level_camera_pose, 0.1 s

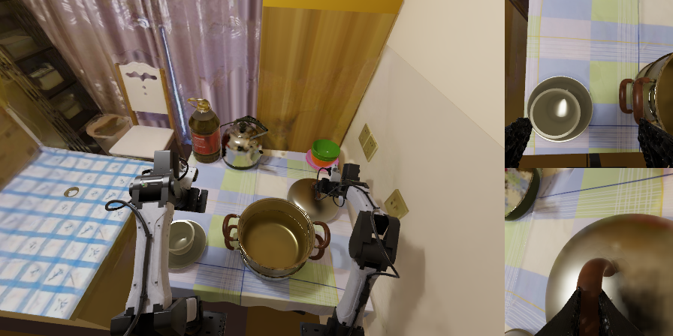R 327 758 619, -39 68 62, 88 46 4, 14. L -182 563 389, 6 87 48, 99 -1 -10, 94. Camera 870, 2 72 69, 100 -3 0
R582690405461568562588546504014 L455641347506587548599499490094

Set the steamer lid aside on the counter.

R577688406454563563586550513000
